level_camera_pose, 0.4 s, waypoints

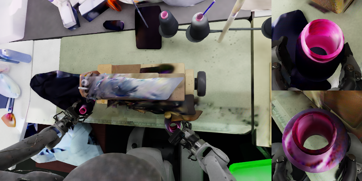R -84 867 -110, -73 34 59, 63 -1 78, 83. L -572 864 -40, 51 56 65, 60 31 -74, 83. Camera 947, -30 95 6, 95 30 0
R479717223427534559563499578083 L357716240551556565560531426083

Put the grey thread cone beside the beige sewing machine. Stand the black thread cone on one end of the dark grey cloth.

R451717225420544541545499589048 L348717258535556575574532441048
